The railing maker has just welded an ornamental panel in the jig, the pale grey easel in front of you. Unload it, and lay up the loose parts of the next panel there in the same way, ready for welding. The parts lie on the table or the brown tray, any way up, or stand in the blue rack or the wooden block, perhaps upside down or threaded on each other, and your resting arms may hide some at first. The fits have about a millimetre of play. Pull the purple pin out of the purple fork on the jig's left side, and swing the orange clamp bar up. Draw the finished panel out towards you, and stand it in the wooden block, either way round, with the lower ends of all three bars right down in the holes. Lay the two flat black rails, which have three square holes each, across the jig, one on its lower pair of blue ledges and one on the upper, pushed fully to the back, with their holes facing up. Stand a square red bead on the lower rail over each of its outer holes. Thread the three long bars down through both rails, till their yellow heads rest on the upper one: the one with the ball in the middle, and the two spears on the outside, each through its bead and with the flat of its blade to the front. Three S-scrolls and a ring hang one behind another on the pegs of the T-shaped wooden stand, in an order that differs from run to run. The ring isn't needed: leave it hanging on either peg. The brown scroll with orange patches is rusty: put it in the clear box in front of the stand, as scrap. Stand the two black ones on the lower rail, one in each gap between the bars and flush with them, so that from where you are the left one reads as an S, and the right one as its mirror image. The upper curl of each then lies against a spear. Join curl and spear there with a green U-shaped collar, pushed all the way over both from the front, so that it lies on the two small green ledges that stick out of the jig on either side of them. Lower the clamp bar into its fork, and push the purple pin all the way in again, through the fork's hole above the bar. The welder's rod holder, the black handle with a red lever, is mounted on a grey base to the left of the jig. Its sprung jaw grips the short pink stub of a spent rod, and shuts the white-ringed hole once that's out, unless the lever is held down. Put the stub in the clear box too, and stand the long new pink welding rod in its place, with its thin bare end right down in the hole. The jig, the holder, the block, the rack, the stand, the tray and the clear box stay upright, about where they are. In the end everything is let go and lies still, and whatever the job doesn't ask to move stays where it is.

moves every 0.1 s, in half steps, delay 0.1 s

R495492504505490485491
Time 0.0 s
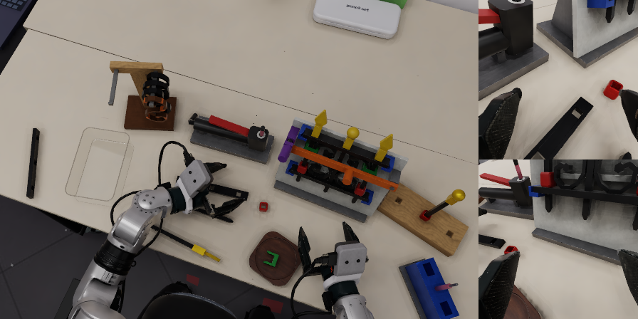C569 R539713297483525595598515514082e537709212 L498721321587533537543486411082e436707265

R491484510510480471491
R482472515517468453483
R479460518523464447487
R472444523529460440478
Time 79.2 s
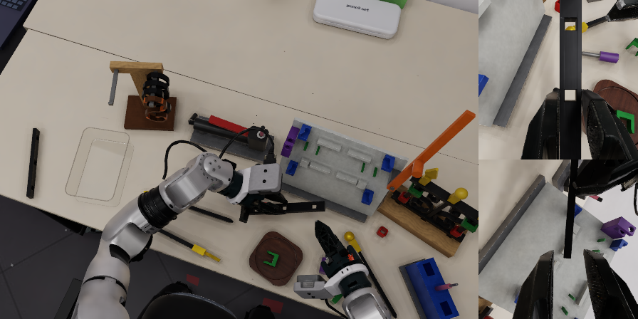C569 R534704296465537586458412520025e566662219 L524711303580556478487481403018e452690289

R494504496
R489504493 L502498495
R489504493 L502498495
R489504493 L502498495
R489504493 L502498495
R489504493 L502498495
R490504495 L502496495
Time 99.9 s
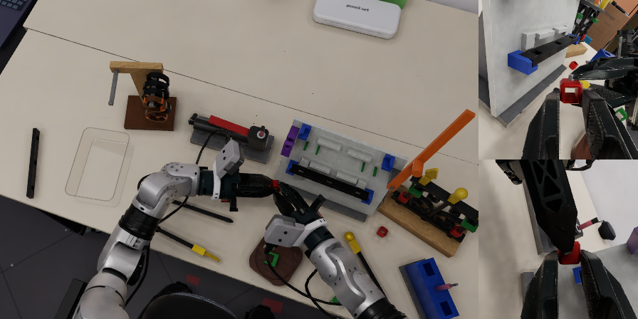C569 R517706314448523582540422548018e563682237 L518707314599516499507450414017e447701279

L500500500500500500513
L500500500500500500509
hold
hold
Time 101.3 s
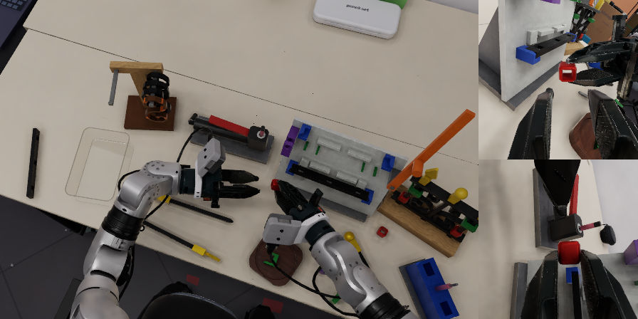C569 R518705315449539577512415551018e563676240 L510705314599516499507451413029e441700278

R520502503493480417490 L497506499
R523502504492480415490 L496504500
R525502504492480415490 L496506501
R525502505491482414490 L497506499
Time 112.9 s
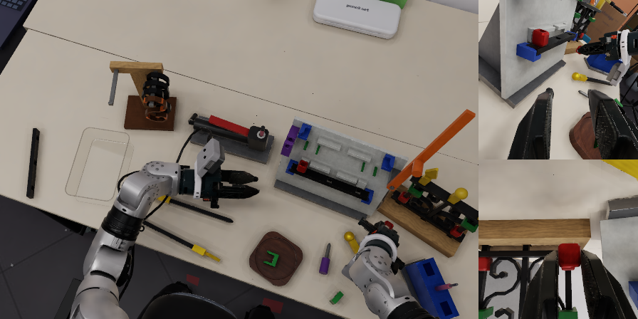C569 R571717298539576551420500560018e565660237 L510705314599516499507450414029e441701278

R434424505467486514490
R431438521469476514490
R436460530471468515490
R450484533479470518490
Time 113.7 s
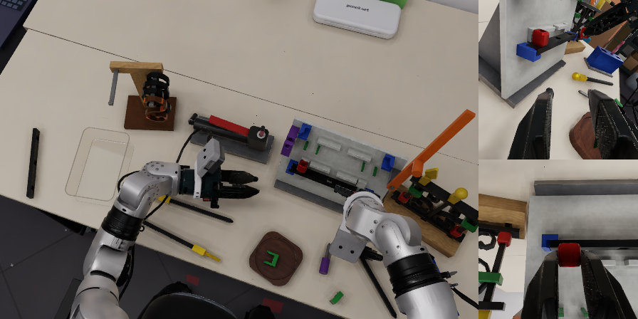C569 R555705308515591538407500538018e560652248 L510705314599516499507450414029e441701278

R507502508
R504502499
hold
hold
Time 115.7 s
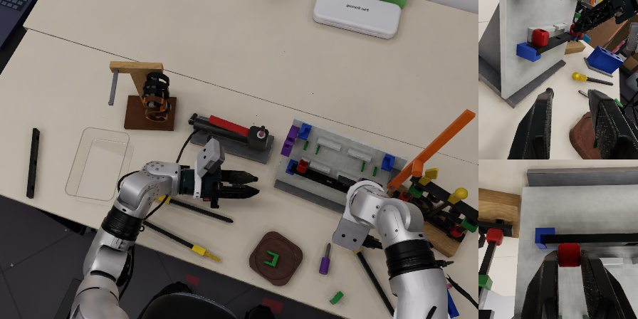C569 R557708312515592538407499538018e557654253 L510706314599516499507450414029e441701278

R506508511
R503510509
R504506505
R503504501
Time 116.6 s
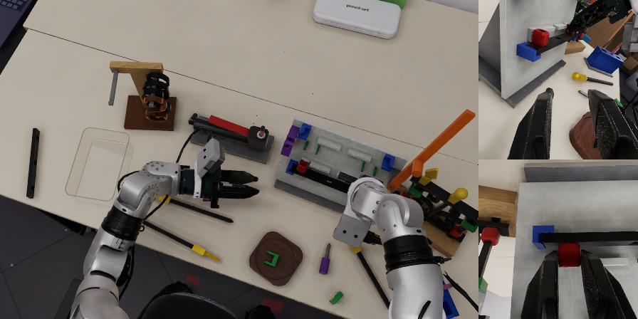C569 R557708314514591538407499538018e556655254 L510706314599516499507450414029e440700278

R500500500500500500522 L437496515502488510500
R496482495500500500515 L404492518499482515500
R494466489 L391490521498478518500
R488456485 L374494521494472519500
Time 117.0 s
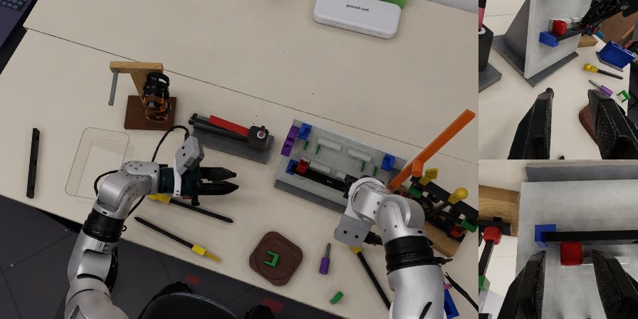C569 R558706313515591538408499539038e557654253 L494706318596526509522451415029e432698276

R484456485 L365496520491470522500
R488476490 L359500518489466523500
R492492495 L357502517487464524500
R494498500 L356506515486460525500
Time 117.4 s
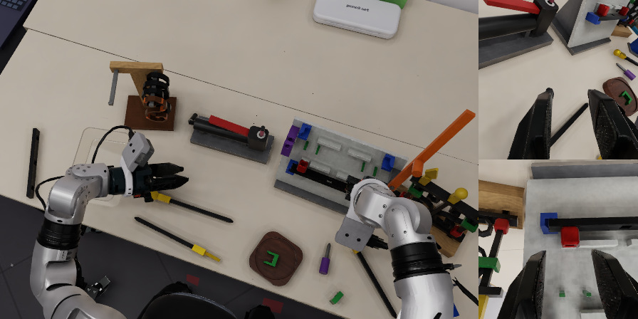C569 R557702311514591538408499538038e557651251 L469708321586543526546452426029e420692270

R496498501 L352506516486458525500
L349506518484454527500
L344508517483452530500
R496498501 L342504516483446534500
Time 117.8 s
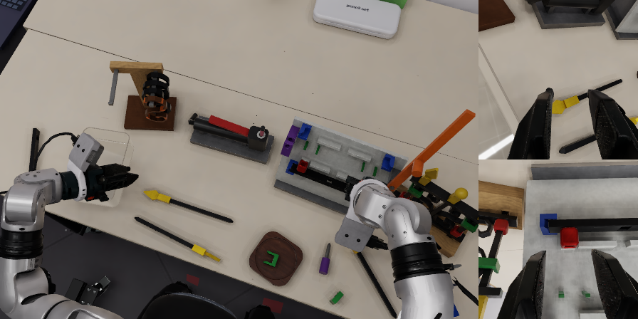C569 R557702310514591538408499538038e557651251 L443710323569560541571456445029e412685266

R496498501 L339504515482442537500
L340514510484440542500
L338528505483440547500
L345544496485444546500
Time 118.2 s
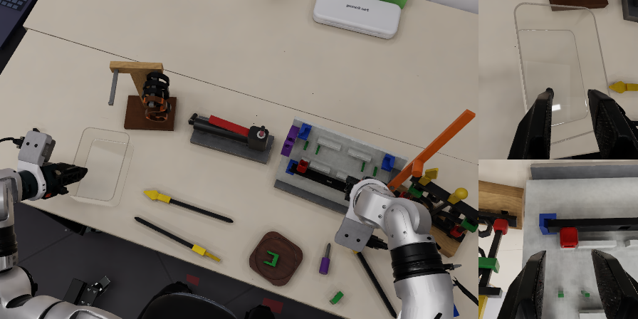C569 R556702311514591538408499538038e557651251 L417713325537578551593471476029e410679265

L350552492487450545500
L369552491489458540500
L383546490492466537500
L426528491494478524500e501496502
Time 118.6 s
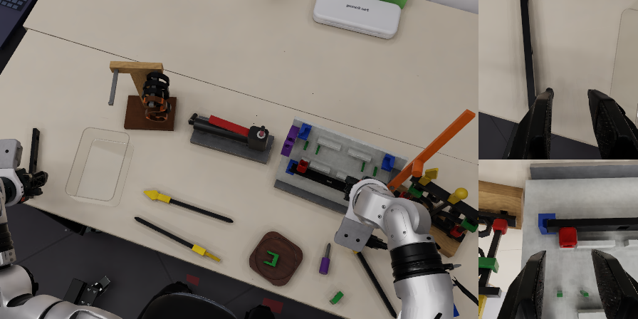C569 R556702311514591538407499538038e557651251 L395721324505586551600492502029e410679265

L459512492497490514500
L486500497
L490498497
L488498496
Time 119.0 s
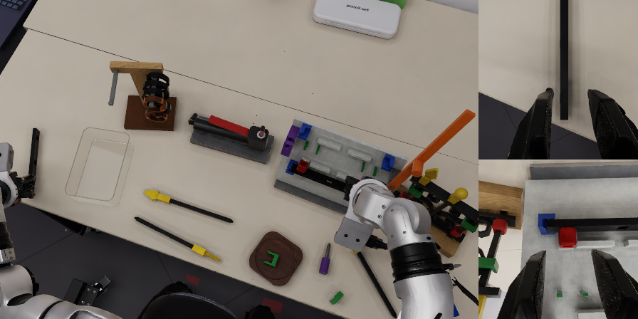C569 R556702311514591538407499538038e557651251 L391723324499586550600498506029e410679265

L488496496
L490496497
L490496497
L490496497
L490496497
L490496497
L490496497
L490496497
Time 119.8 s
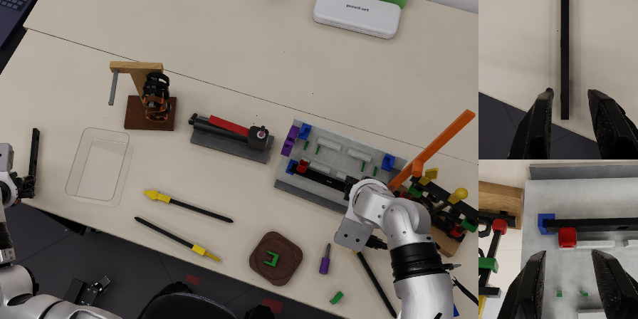C569 R556702311514591538407498538038e557651251 L391723324499587550600498506029e410679265

L492498496
L492498496
L492498496
L493498498
L492498496
L492498496
L493496498
L493496498
L493496498
L493496498
L493496498
L493496498
L494510507
L493522515
L492522514
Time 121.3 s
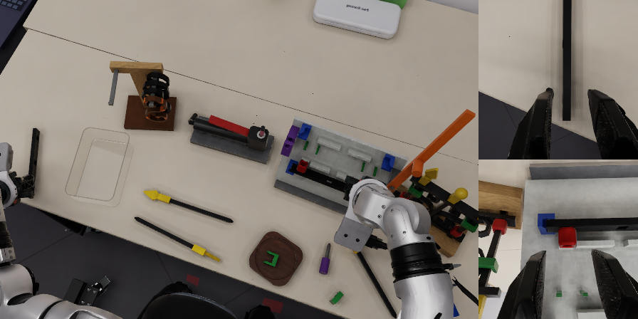C569 R556702311514591538407498538038e557651251 L391724326499586551600497506029e410679266

L489526506
L493524505
L494522507
L493520505
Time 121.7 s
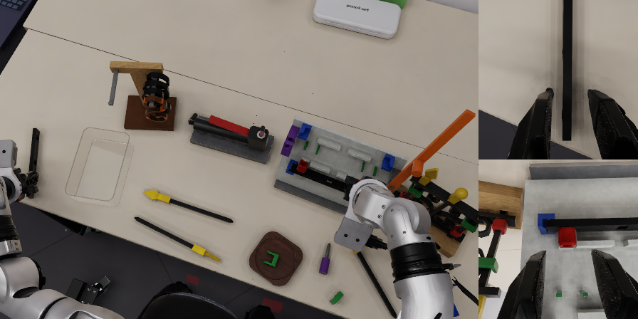C569 R556702311514591538407498538038e557651251 L390728328498586551600498507029e412680269

L494516502
L494516502
L494516502
L495516504
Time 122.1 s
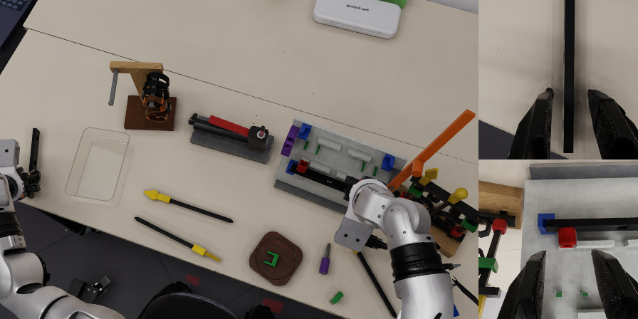C569 R556702311514591538407498538038e557651251 L390730329498586551600498507029e413680271

L496512500
L497508497
L497506497498502501471
L497504497498502501471
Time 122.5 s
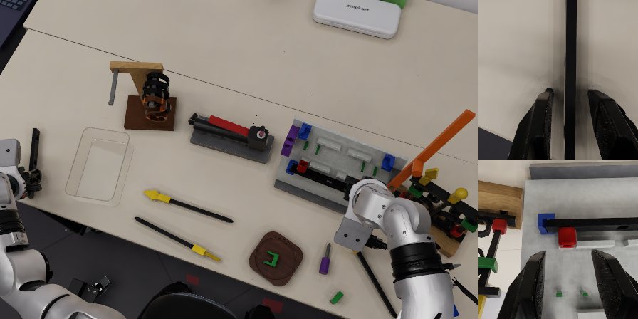C569 R556702311514591538407498538038e557651251 L390731329498586551600498507015e414681272

L496504495496500501486
L496502495497500503494
L496502495497500503494
L496502495499500503494
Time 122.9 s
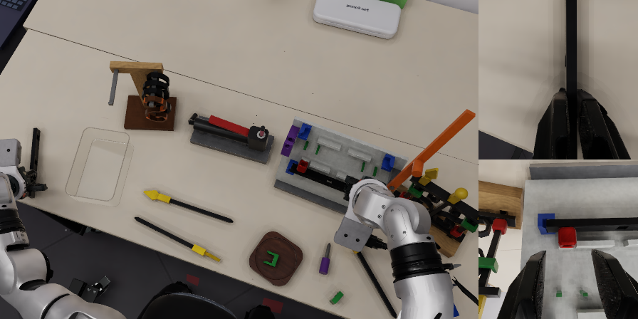C569 R556702311514591538407498538038e557651251 L390731329499586551600498506008e414681272

L496504495
L497502497
hold
L499504496
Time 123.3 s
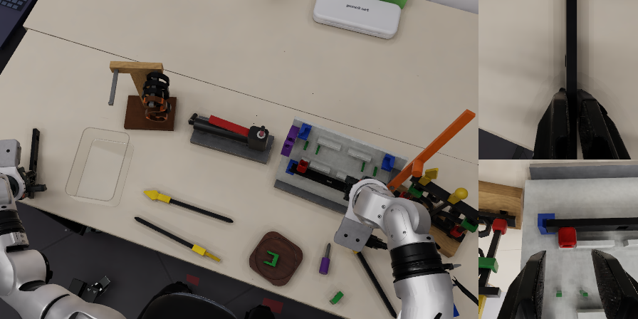C569 R556702311514591538407498538038e557651251 L390731329499586551600498506008e414681272

hold
hold
hold
hold
R497500491500508517500 L499482496
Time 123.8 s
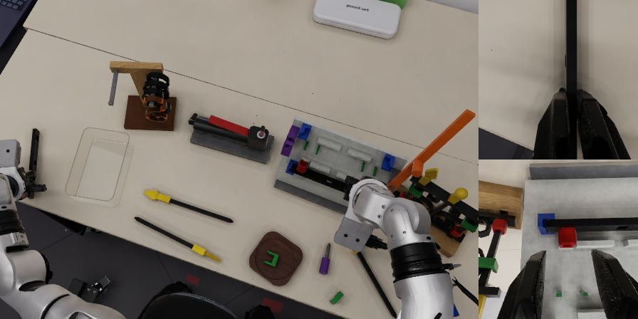C569 R556702311514591538407498538038e558651250 L390731329498586551600498506008e413680272

R493500481498516535500 L499460496
R488498473499522554500 L511436507500502504494
R484496468498526565500 L523420521503506508494
R478492463500530575500 L543412529503514514494
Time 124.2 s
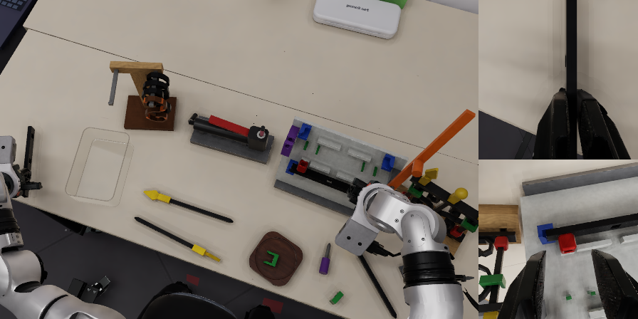C569 R555701306496593537416477549038e560652247 L391723330496587550600501505008e413677272

R475490462499532579500 L551404534503518520494
R473488461500534581500 L574398539506530523494
R472486464501532583500 L588394542509538524494
R472486464502532580500 L602402539513546525494
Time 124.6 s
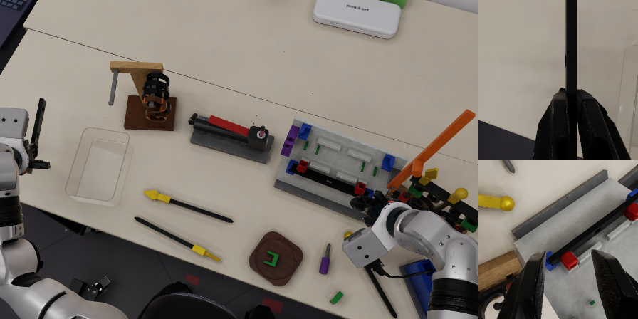C569 R552699299463583541448444565038e564655239 L403704338495583555598514489008e414671275

R473484467503530578500 L612408537517550523494
R479482472502528568500 L621420532523552521494
R478484476501524561500 L626422530527554520494
R486486486501514538500 L634430523530556519494
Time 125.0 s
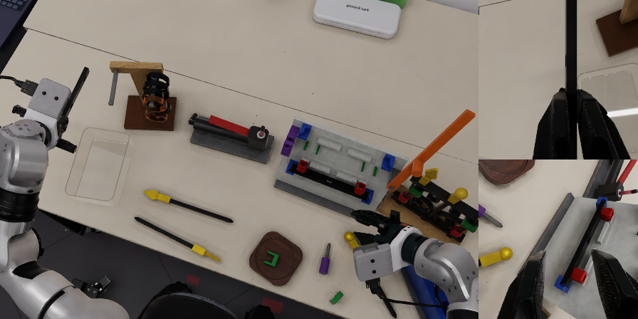C569 R549697294440563550486430570038e566657232 L424689345504575566587529461008e417666279

R492492495503506518500 L640432521532558518494
R497496499503502508500 L646440514536558517494
L648440509540556515494
L648448503542554514494
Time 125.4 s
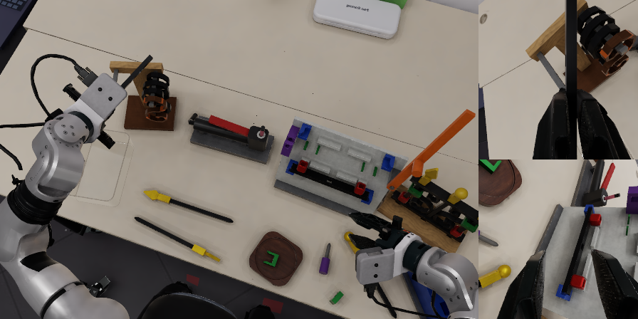C569 R548696293437558552492428569038e566658230 L450679347524563574565546440008e421665284

R504502499 L649446498545552513494e534500528
R504504499 L650454489547550512494
L655462481547550510494
L656472472547548510494
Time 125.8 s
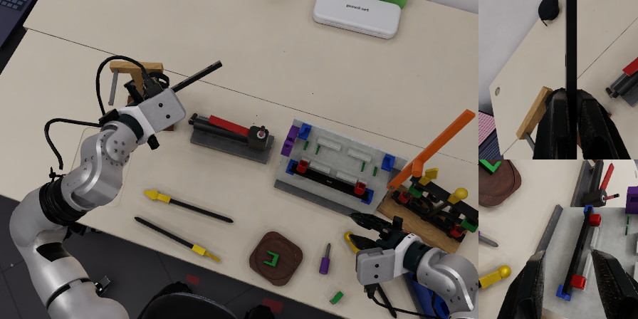C569 R548696293437557552493428569038e566658230 L477674345545547576540566436008e428667289

L649468470550542509494
L648476462550540509494
L647480458548538510494
L642492452547536512494
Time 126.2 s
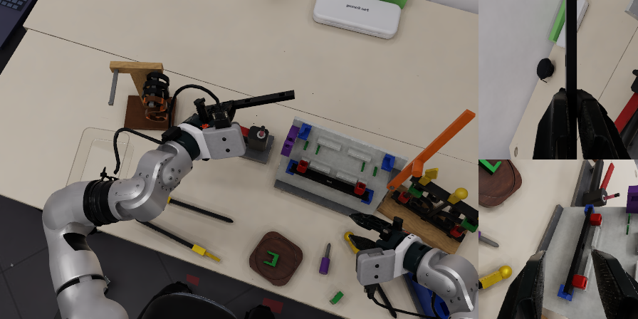C569 R548696293437557553493428570038e566658230 L505673338563531571518583447008e439670293

L638500447545534513494
L627514445540530515494
L618522444534528517494
L591532453520526520494
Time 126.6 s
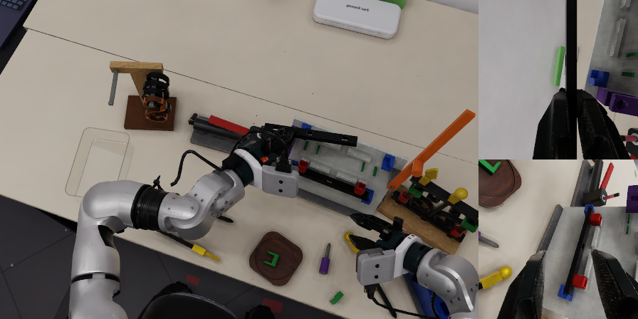C569 R548696293437557553494428570038e566658230 L529678327575525561499593463008e452671296

L568536464508524523494
L543522495504514516494
L530506519504506505494
L518488521506502498494
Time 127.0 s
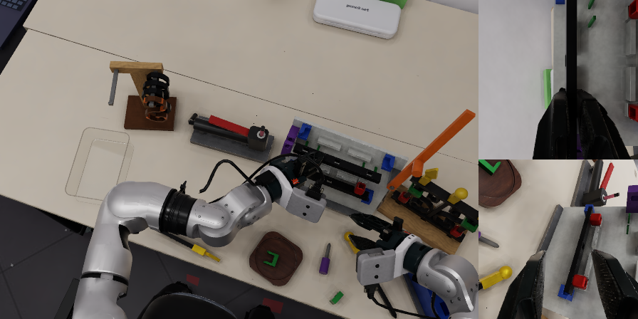C569 R548696293437557553494429570038e566658230 L538687323578534553484592464008e458671295

L511478513507500495494
L510476503507500495494
L508474504507500495494
L508474504507500495494
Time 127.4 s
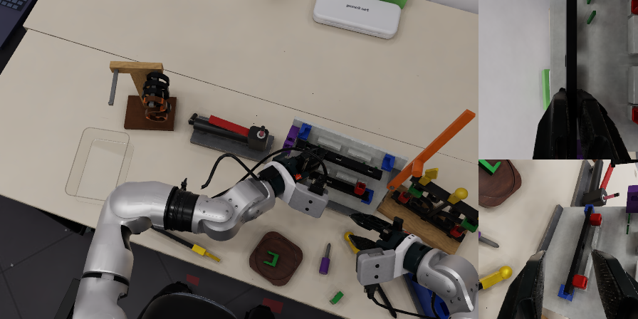C569 R548696293437557553494429570038e566658230 L538687324578534553483592464008e459671295

L506474504507500495494
L506474504507500495494
L508474504507500495494
L508474504507500495494
L508472504507500495494
L508472504506500493494
L508472504506500493494
L508472504506500493494
L508472504507500495494
L508472504507500495494
L506478504505500496494
L505480502505500496494
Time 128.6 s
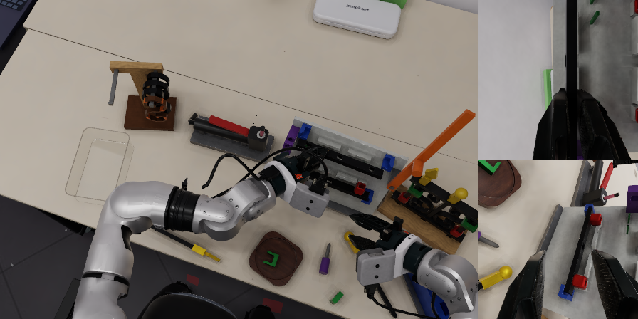C569 R548696293437557553494429570038e566658230 L538687324577534554484592465008e459671295

L505480502505500496494
L504480500505500496494
L504482500
L504482500
L507482502
L507482502
L505482502
L505482502
L504482500
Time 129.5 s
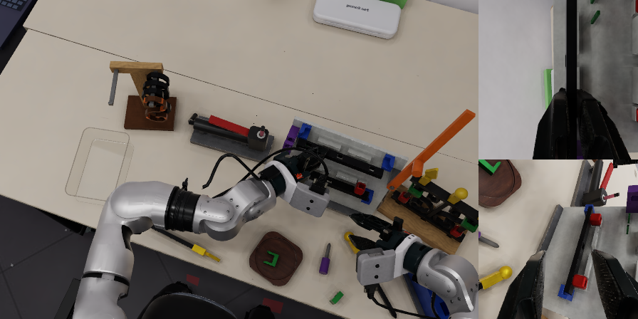C569 R548696293437557553494429570038e566658230 L538687325577533554484593466008e460671295

L505478502
L507476502
L510476503
L510476503
L508478504
L507480502
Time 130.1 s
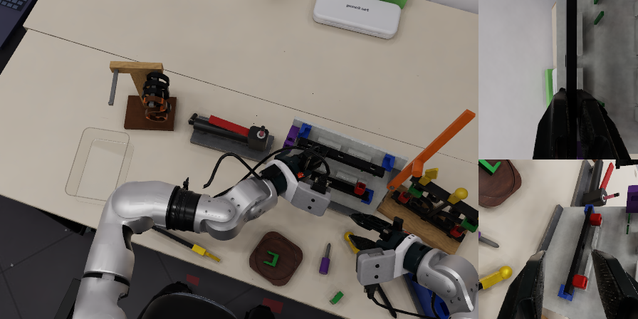C569 R548696293437557553494429570038e566658230 L539686325577533554484593466008e460670295

L506482500
L506482500
L506482500
L506482500
L506482500
L506482500
L504484500
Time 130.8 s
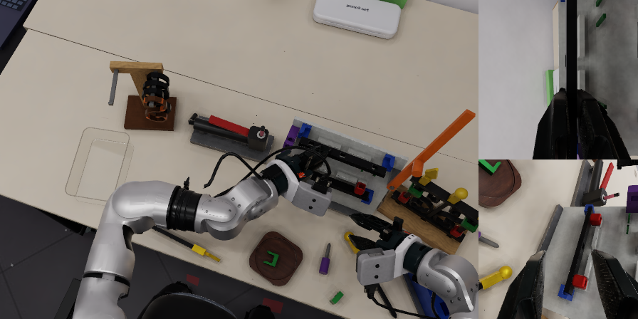C569 R548696293437557553494428570038e566658230 L540685325578532554485593467008e460670295

L503490501
L501494502
hold
hold
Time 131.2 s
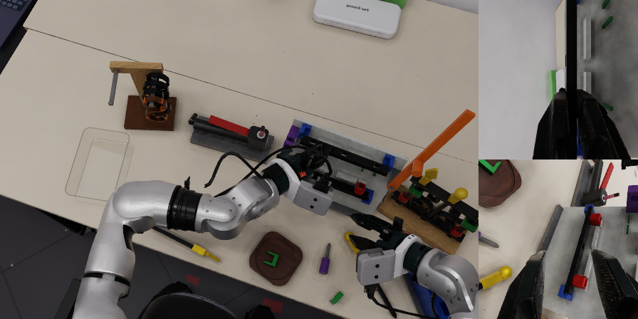C569 R548696293437557553494428570038e566658230 L540684325578532554485593467008e461670295

L498500501500498500494
L498502501501496502494
L501504504
L505504507
L507506512
L507506512
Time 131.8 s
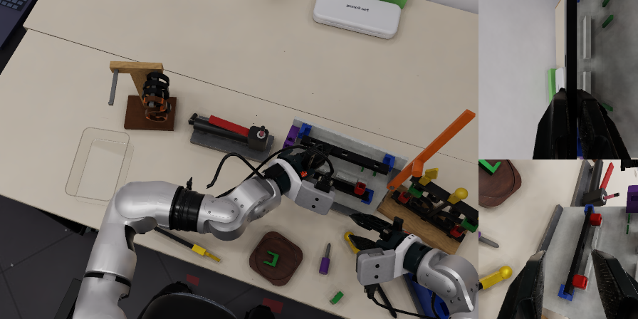C569 R548696293437557553494428570038e566658230 L540684326577532555485593467008e461670295

L505506513
L507506512
L507506512
L505508513
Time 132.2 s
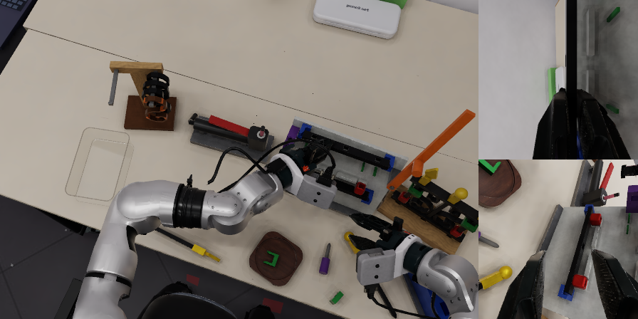C569 R548696293437557553494428570038e566658230 L541685328577532556485593467008e462670295

L504510511
L503514509
L502512506
L500510504
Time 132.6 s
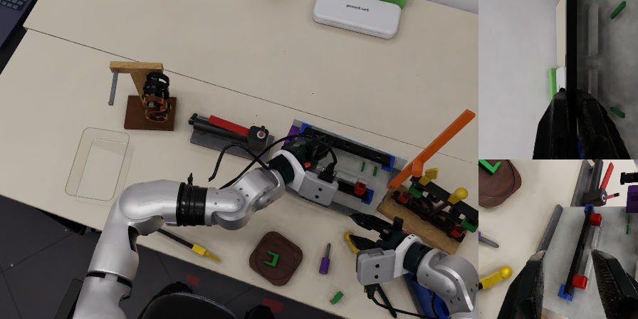C569 R548696293437557553494428570038e566658230 L542686330577531555486593468008e463671295

L500500500
hold
hold
hold
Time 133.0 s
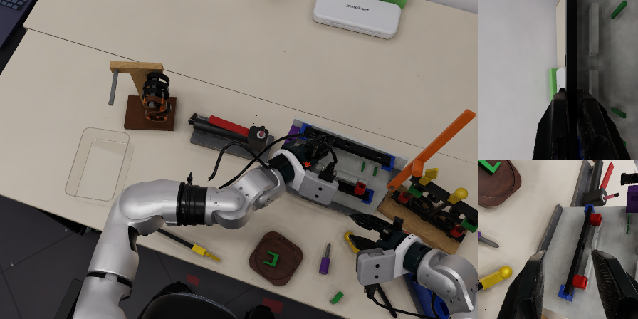C569 R548696293437557553494428570038e566658230 L542686330577531555485593468008e463671295

hold
L499502503500498500517
L499502503500500500517
L500502500500500500512
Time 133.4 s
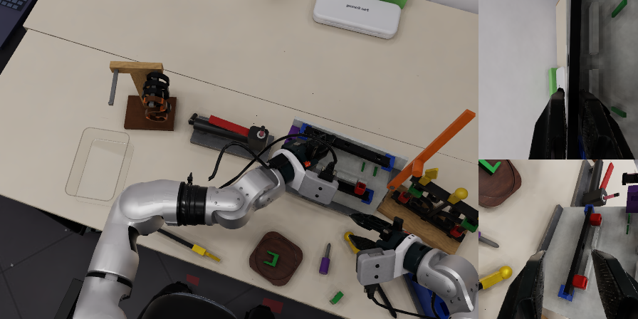C569 R548696293437557553494428570038e566658230 L542686331577532556485593467022e463670295

hold
hold
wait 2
L483496489
L466490478499500498500
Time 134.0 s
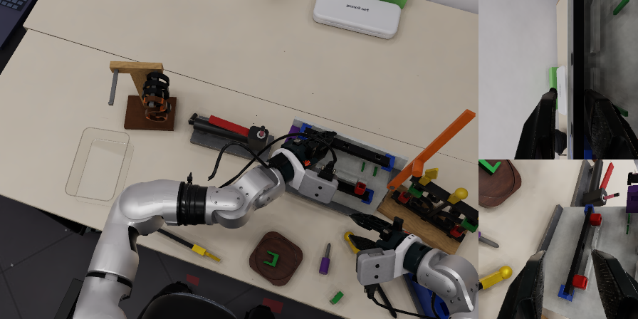C569 R548696293437557553494428570038e566658230 L541685330577531556486594468023e461670295

L453496464494502507500
L450504457488502513500
L435526452477504530500
L423544447470504541500
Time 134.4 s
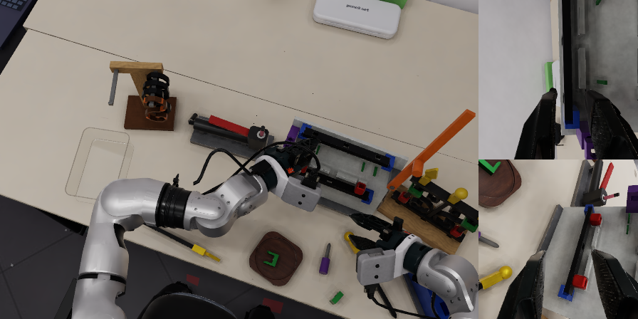C569 R548696293437557553494428570038e566658230 L531686324574540554478590463023e454667296

L400564454460498549500
L384580462453490552500
L370588478443482549505
L367586485439478542505
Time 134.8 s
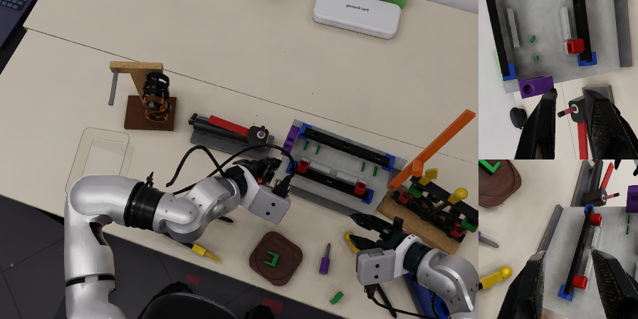C569 R548696293437557553494428570038e566658230 L511697319555572543457568441025e444662295

L369584485432478534505
L372584477428480529500
L379582472430478524500
L384580468434478524500
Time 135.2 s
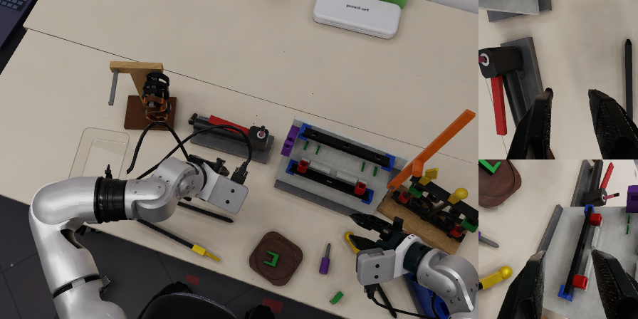C569 R548696293437557553494428570038e566658230 L487711317534593516458530414030e433662292

L396572468444480521500
L409564474453480517500
L444540482471486509500
L475520490486492503500
